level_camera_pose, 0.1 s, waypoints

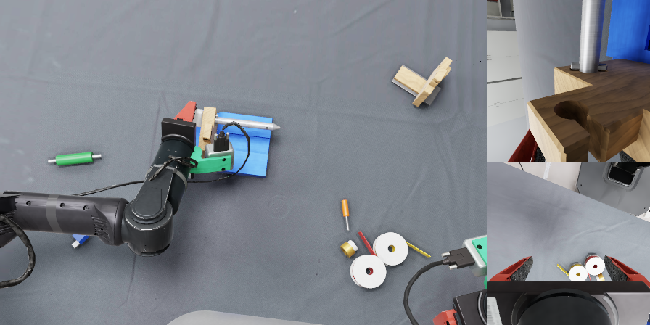R 305 727 -40, -2 99 -10, -97 -4 -23, 98. L -90 844 266, 17 57 81, -8 82 -56, 45. Camera 921, 0 97 22, 100 0 0
R576682240498599490403496477098 L477711317517557581492582444045

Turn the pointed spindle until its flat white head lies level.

L479712316517557580492582444044
